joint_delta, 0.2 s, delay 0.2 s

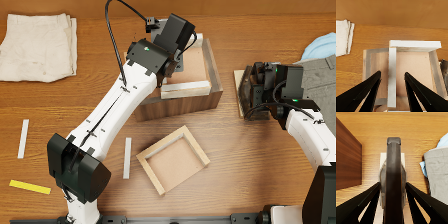R joints -4 90 51 -17 -3 -4, 386 -265 105, 58 2 -82, 3 -100 0, 54. L joints -33 114 111 -58 -20 -31, 440 37 227, 57 3 -82, 6 -100 0, 50. Camera 27 23 907, 35 0 -94, -2 -100 -1

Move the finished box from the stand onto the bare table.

R499422603381501497501 L501499416567499495501
